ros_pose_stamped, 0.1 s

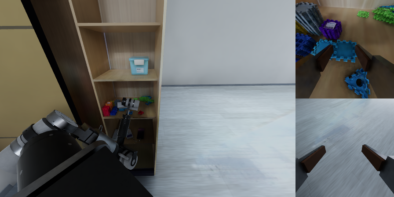R 703 -486 -211, 75 -1 -66, -2 -100 0, 74. L 611 721 45, 49 58 -65, 76 -65 0, 43. Base. Head 40 29. Camera 113 35 584, 67 57 -48, 64 -77 -1
right_pose: {position: {x: 0.7033, y: -0.4863, z: -0.2105}, orientation: {x: 0.912, y: -0.009, z: 0.410, w: 0.004}}
right_gripper: {position: 0.0740}
left_pose: {position: {x: 0.6112, y: 0.7212, z: 0.0447}, orientation: {x: -0.823, y: -0.382, z: -0.381, w: 0.177}}
left_gripper: {position: 0.0433}
base: {forward: 0.0000, left: 0.0000, turn_left: 0.000}
head: {pan: 0.699, tilt: 0.499}

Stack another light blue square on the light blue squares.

right_pose: {position: {x: 0.7033, y: -0.4863, z: -0.2107}, orientation: {x: 0.912, y: -0.009, z: 0.410, w: 0.004}}
left_pose: {position: {x: 0.5893, y: 0.7500, z: 0.0466}, orientation: {x: -0.807, y: -0.379, z: -0.411, w: 0.191}}
left_gripper: {position: 0.0296}
